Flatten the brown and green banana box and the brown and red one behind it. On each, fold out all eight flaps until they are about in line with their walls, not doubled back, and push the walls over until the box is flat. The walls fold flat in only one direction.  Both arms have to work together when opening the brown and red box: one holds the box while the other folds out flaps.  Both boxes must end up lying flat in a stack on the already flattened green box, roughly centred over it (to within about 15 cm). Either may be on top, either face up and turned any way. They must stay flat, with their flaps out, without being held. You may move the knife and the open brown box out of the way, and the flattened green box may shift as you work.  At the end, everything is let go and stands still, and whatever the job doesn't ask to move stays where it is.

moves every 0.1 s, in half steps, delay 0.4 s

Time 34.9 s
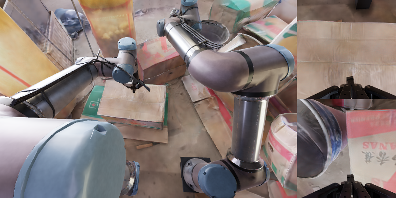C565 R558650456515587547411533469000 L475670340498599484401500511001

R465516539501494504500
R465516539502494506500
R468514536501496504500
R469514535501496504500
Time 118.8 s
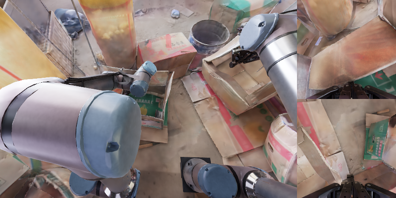C565 R593614344486598515401485506000 L451682334439577483534546582000

L470456502
L470456502
L470456502
L470456502
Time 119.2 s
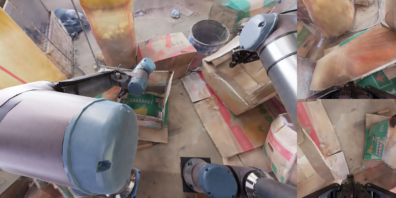C565 R593614344486598515401485506000 L448677334439577483534546582000

L470458502
L467462502
L463464503
L461466505
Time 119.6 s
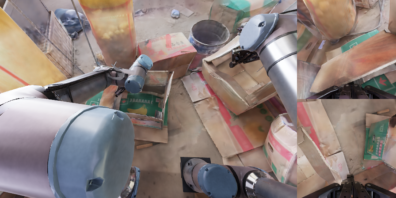C565 R593614344486598515401485506000 L445672334439577483534546582000

L459468504
L457470503
L457470503
L459470502
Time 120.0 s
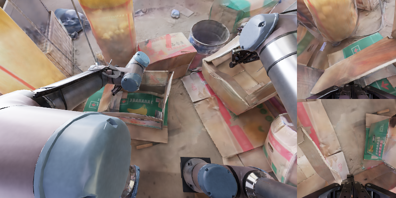C565 R593614344486598515401485506000 L441668335439577483534545582000

L459472502
L459474502
L456476501
L454480503
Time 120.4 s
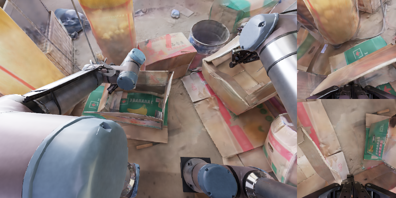C565 R593614344486598515401485506000 L436664335439577483534546582000

L453480504
L452482502
L450482504
L450482504
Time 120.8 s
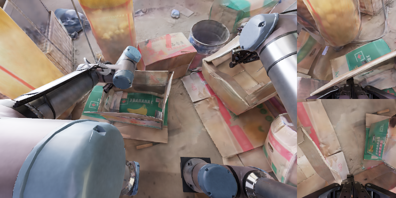C565 R593614344486598515401485506000 L431661335439577483534546582000

L453484504
R490504504500504500540 L467476505
R480506504500508500540 L484468506497502500500
R468508506497514500540 L497460505
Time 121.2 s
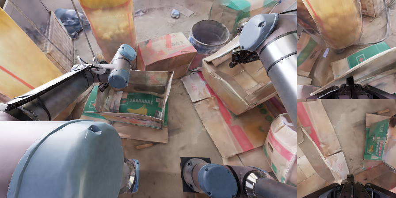C565 R593614344486598515401485506000 L426659336439577483534546582000

R461510507497516500540 L505454509497504500500
R458510507497518500540 L511452509
R457510508497518500529 L514450509497506500500
R454510508497518500515 L514450509497506500500
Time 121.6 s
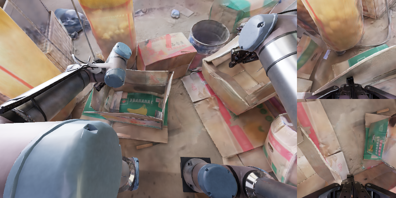C565 R592615345486598515401485508011 L422657337439577483534546582000

R466508506497514500515 L511460506
R463508506497514500507 L506462510497508500500
R463508506497514500500 L503466516496510498500
R458510507497516500500 L499464520495512497500
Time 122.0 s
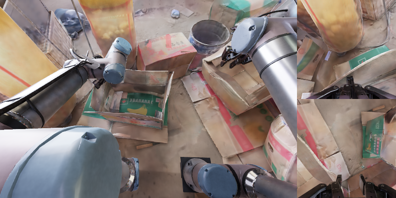C565 R587616346488598514402485515048 L423651338438577483536547581000

R455510510497516500500 L497464524495512497500
R454512508497518500500 L495462525495514497500
R453512510497518500500 L494462527495514497500
R457512508497518500500 L495466525495514497500
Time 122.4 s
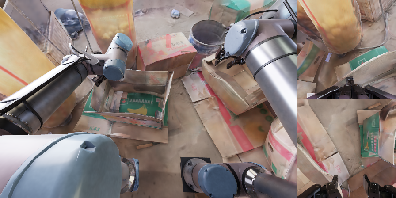C565 R583617346488598514403486522055 L424647339438577484539548579000

R456512507497518500500 L496472520495514494500
R454512508497518500500 L495478515496514493500
R454512508497518500500 L496482511496514490500
R453512510497518500500 L495484510498514489500
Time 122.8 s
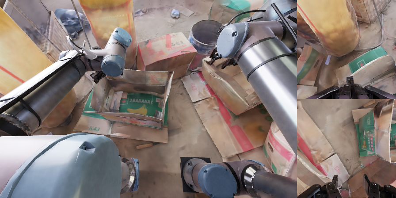C565 R577618347490599514405486529055 L424643342438577485544549575000

R453512510496518498500 L497486508498514489500
R453512510496518498500 L495486507498514489500
R457512508496518498500 L495488507498514489500
R456512507497518500500 L497490505498514489500
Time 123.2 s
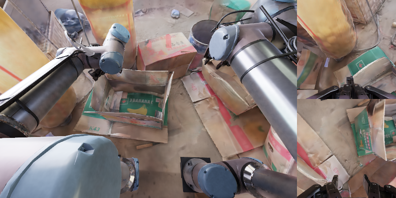C565 R572619348491599513408486536055 L423641344440579487549549572000

R454512508497518500500 L495490504498514489500
R453512510497518500500 L495490504498514489500
R453514510497518500500 L494490505498514489500
R453514510497518500500 L494488505499516487500
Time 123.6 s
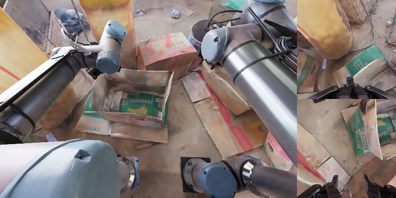C565 R567621349492599512411487543055 L423639345443581490556547568000

R453514510497518500500 L494488505499516487500
R457512508497518500500 L494490505498514489500
R456512507497518500500 L494490505498514489500
R454512508496518501500 L494490505498514489500
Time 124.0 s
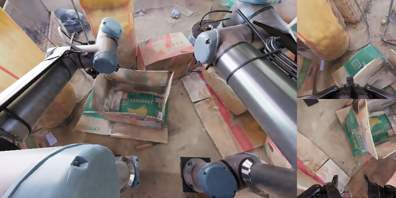C565 R561622351493599512414488550055 L422638346446584492562545564000

R453510510496518501500 L495488507498514489500
R451510511497518500500 L495486507498514489500
R451510511496518498500 L495486507499516487500
R451510511496518498500 L495486507499516487500
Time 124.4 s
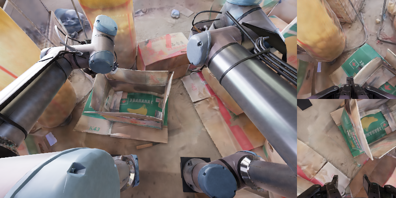C565 R556623351494599511418489556055 L422638346450587495568543560000

R455510510497518500500 L494486505501514489500
R455510510497518500500 L494488505499514490500
R455510510497518500500 L494488505498514489500
R454510511497518500500 L494488505498514489500
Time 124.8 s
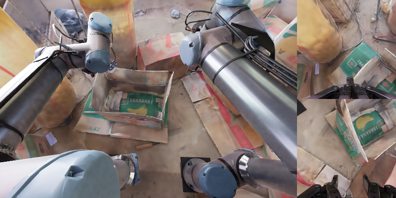C565 R550625353495599510423490563055 L421636347454589497573540555000

R453508510497518500500 L492486507498514489500
R451510511497518500500 L492486507498516489500
R451510511497518500500 L492486507498516489500
R455508510497518500500 L494488505498514489500
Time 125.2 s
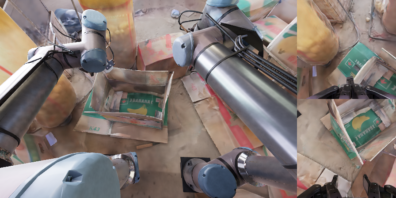C565 R545626353495600509428491569055 L421635348458591499578536551000

R455508510497518500500 L495488507498514489500
R455510510497518500500 L495488507499514487500
R453510510497518500500 L495488507499514487500
R453510510497518500500 L495486507499514487500
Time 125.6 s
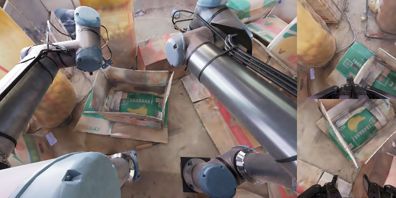C565 R539627355496600508433492574055 L420634348463593501583533545000

R451510508497518500500 L494486505498516489500
R450510509496518498500 L494486505498516489500
R454510508496518498500 L494488505499514490500
R455510510496518498500 L494488505498514489500
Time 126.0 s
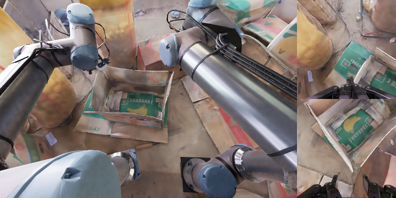C565 R534628356497600507439493579055 L419633349467595502587529540000

R455510510497518500500 L495488507498514489500
R453510510497518500500 L495488507498514489500
R453510510497518500500 L495488507498514489500
R451510511497518500500 L495488507499514487500
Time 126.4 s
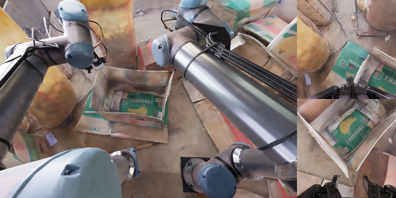C565 R528630357498600506445494583055 L419632350472596503590525535000

R451510511497518500500 L492488507499514487500
R455510510497518500500 L494490505498514489500
R454510508497518500500 L492488507498514489500
R454510508496518501500 L494488508497512487500
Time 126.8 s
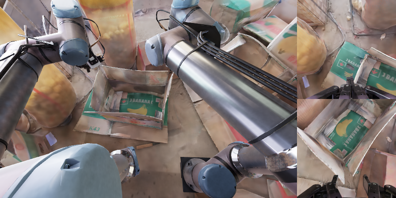C565 R523631358498600505452495587055 L418631351477597504593521529000

R454510508496518501500 L494488508495512486500
R451510508496518501500 L492488509495512486500
R451510508497518500500 L492488509494512484500
R450510509497518500500 L492486509494510484500
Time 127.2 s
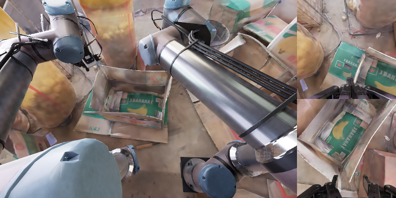C565 R518632359499600503458496591055 L417630352482598504596517524000

R454510508497518500500 L494488508495510486500
R454510508497518500500 L494488508495510486500
R454510508497518500500 L495488510495510486500
R453510510496518498500 L495490510494510487500
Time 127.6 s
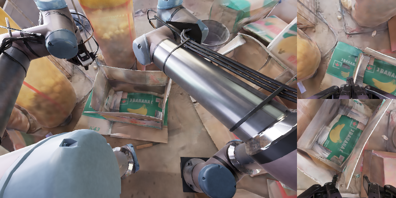C565 R512633360498600502465498594055 L417628353488599503598511519000

R451512508496518498500 L494490511494510487500
R450512509494518500500 L494490511494510487500
R450512509496518501500 L494490511494512484500
R454510508497518500500 L494490508495510486500
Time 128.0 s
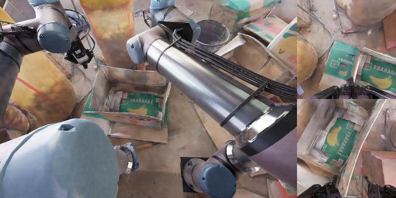C565 R507635361499600501473499596055 L416627354494600501599506515000

R454510508497518500500 L494490508495510486500
R454510508497518500500 L494490508495510486500
R453510510497518500500 L495490510495510486500
R451510508497518500500 L495490510494510484500
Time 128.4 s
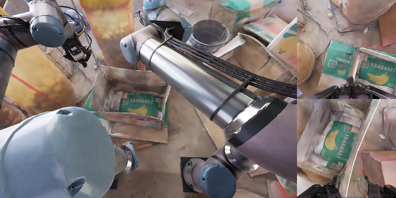C565 R501636362499600499480501598055 L415626355500600498599500510000

R451510508497518500500 L495490510494510484500
R451510508497518500500 L495490510495510486500
R456510507497516500500 L494490508494510487500
R466508506497514500500 L495492507496508490500
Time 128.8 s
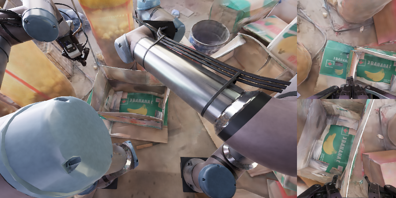C565 R496637363499600498488502599055 L415625356506600496600495506000

R468508506497512500500 L495492507496508490500
R470508505497510500500 L495494507498506491500
R470506505497510500500 L497494505498506491500
R471506504497510500500 L497494505498506491500
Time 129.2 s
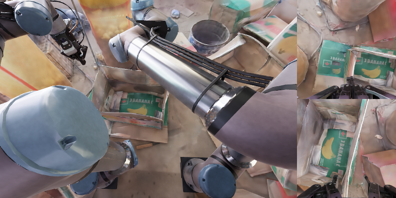C565 R491638364499600497495503600055 L414624357511599493599489502000

R473506505497510500500 L497494505496506493500
R474506504497510500500 L497494505496506493500
R477506504498508501500 L495494504496506493500
R479504503498508501500 L497496503498504494500
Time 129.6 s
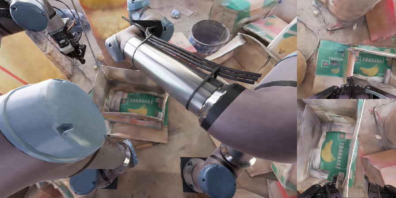C565 R487639365499600496499504600055 L414624358514599492599486500000

R481504503498506501500 L497496503498504494500
R481504503 L497496503499504496500
R484502503500506500500 L497496503
R484502503 L498496501499502496500
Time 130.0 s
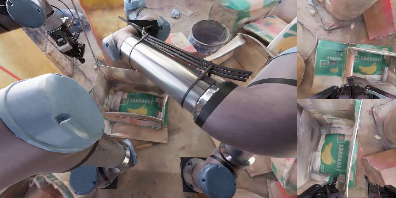C565 R485640365499600495503505600055 L413623359517598490598483498000

R487502503 L500496503
R489502502500504500500 L500498503499502496500
R489502502
R489502502 L498498501
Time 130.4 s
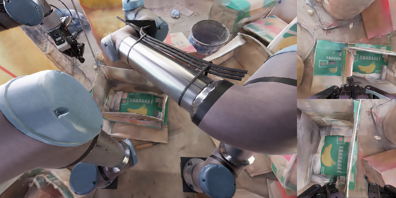C565 R483640366498600495505505600055 L413623359519598489598481496000

R489502502499504498500 L498498501500502497500
R489502502
R490502501 L498498501499502498500
R491502502498504501500
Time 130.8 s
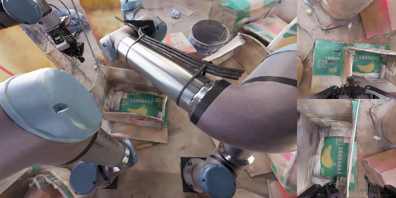C565 R482640366498600495507505600055 L413623359520597488598479496000

R491502502 L498498501499502498500
R491502502
R491502502500504500500 L498500501500502497500
R491502502
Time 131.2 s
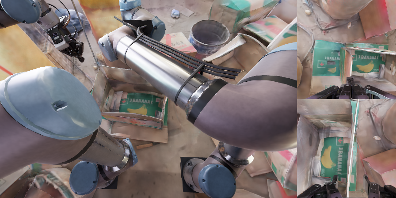C565 R481641366499600495508505600055 L413622359521597488597478495000

R493502501
R494502500
R496502501
hold
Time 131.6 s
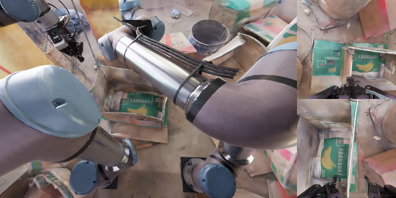C565 R480641366498600494510506599055 L413622360522597487597477494000

hold
hold
hold
hold
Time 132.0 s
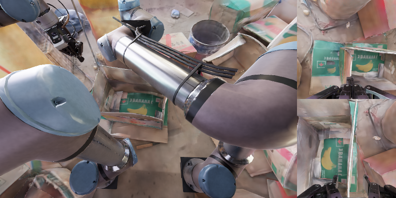C565 R479641366498600495510506599055 L413622360522597488597477494000

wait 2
R496510498500502500495
R492520497500504500495
R488532495500506500495
R485540492499508498490
R484546490499510498500
R488536492499508498500
R491538492500506500490
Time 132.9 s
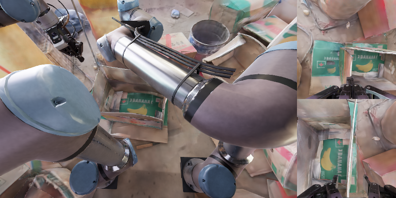C565 R478642366498600495511505599052 L413622360522597488597477494000

R495540494500504500493
R498546494500502500495
R500550494500500500495
R502548496
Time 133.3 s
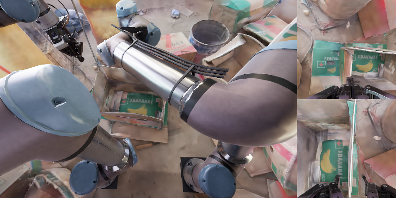C565 R476647366498600495515505599045 L413622360522597488597477494000

R502548496
R502548496
R502550496
R502552496
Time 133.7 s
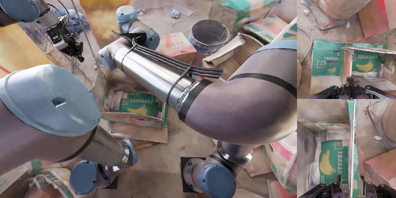C565 R476652365498600495516505599040 L413622360522597488597477494000

R502548496
R502538496499500498460
R502526496499500498460
R502516496499500498460
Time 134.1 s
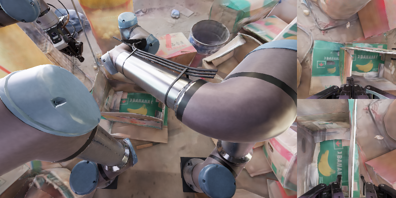C565 R476657365498600495515505599040 L413622360522597488597477494000

R502510496
R503506497500500500471
R503504497500500500486
R502502496500500500495
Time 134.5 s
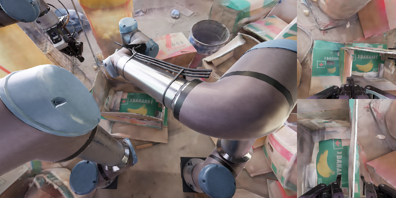C565 R476661365498600495515505599028 L413622360522597488597477494000

R502502496499500498495
R502502496499500498495
R503502497
R503502497
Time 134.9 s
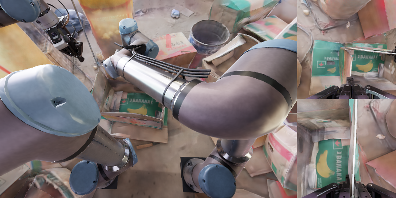C565 R476661365498600495515505599005 L413622360522597488597477494000

R503502497
R503502497
R503502497
R503502497
R509494492
R517486486502498499495
R521478479
R527470473504496499495
R526464475506496500495
R527462476507496499495
R527460476507496499495
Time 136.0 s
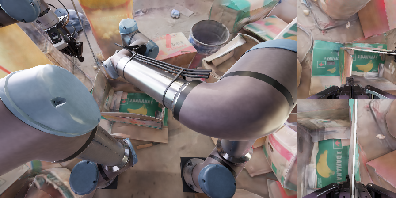C565 R477661364499600495515505599005 L413622360522597488597477494000

R527460476507496499495
R527460476507494499495
R527460476506494500495
R527460476506494500495
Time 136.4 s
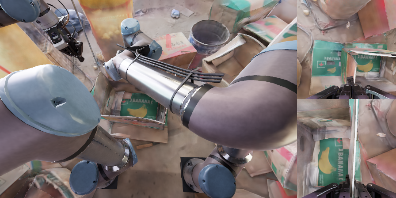C565 R480658361499600497514503599005 L413622360522597488597477494000

R527460476506496500495
R529460475507496499495
R529460475507496499495
R529462475507496499495
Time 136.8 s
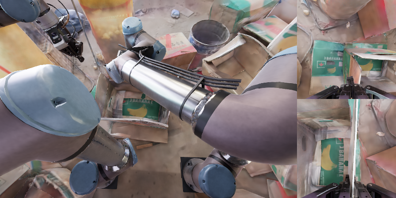C565 R483654358499600500512500599005 L413622360522597488597477494000

R527462476507496499495
R527462476507496499495
R527462476507494499495
R528462478507494499495
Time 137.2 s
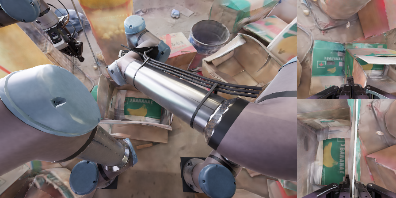C565 R486650355500600502510498599005 L413622360522597488597477494000

R530460476506494500495
R530460476506496500495
R530460476506496500495
R529460475507496499495
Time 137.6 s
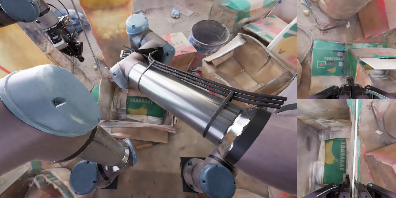C565 R489646352500600505508495600005 L413622360522597488597477494000

R527462476507496499495
R528462478507494499495
R530462479506490500495
R531462481506488500495
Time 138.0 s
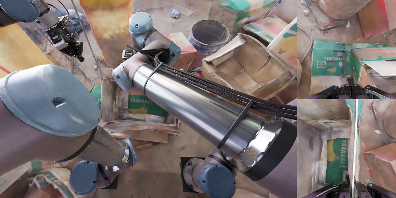C565 R493642349500600507506493600005 L413622360522597488597477494000

R533462479506488500495
R534462481506488500495
R534462481506488500495
R534462481506488500495
